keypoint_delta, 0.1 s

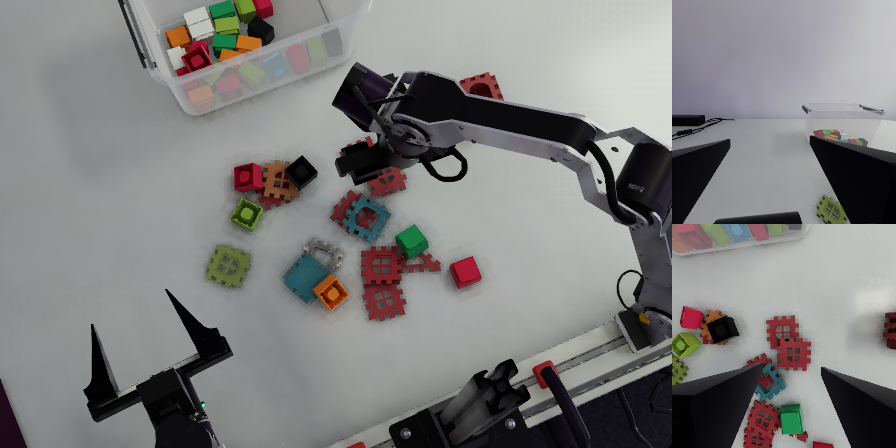R 71 1311 446, -11 99 9, 93 7 36, 63. L -229 1186 221, -45 7 89, 89 2 45, 88. Camera 1381, 0 96 27, 100 0 0

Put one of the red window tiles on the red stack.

R500507499497500499505501502
